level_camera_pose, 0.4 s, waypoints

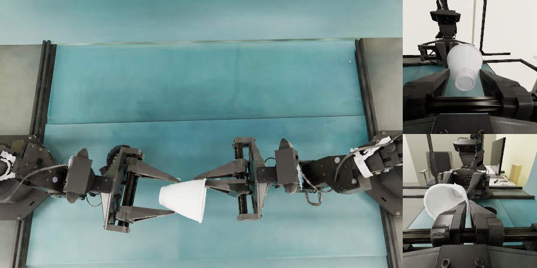R -10 650 117, -100 -5 -4, -4 -1 100, 4. L -62 648 88, 99 -4 -14, -14 -1 -99, 52. Camera 855, -1 95 30, 100 1 0
R498662279400495496496499600004 L484662272599496486486499401052

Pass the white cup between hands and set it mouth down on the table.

R498662279400495496496499600024 L484662272599496487487499401049
